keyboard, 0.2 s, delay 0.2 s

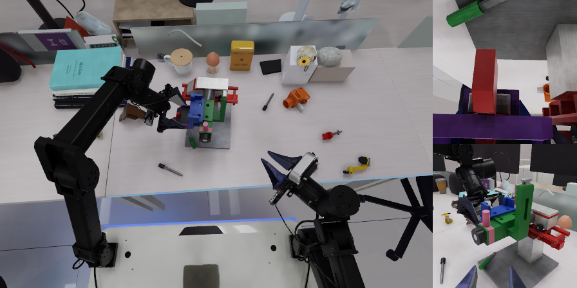R 141 546 192, -73 0 68, 68 3 73, 26. L -99 648 371, 70 72 -6, 7 1 100, 76. Camera 793, 1 92 39, 100 -1 0

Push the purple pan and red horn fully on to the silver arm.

L> d5 x42
